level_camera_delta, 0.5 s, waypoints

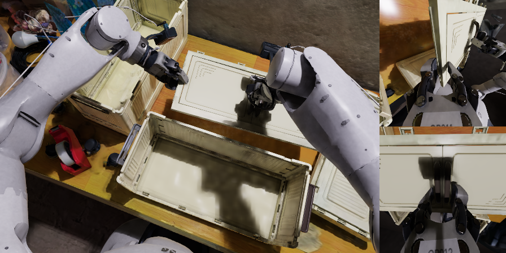R 189 669 338, -6 96 29, 96 13 -24, 41. L -19 666 391, 73 66 -17, 64 -75 -17, 23. Camera 938, 0 93 36, 100 0 0

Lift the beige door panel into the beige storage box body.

R495491495499499497459 L497497494499500498477
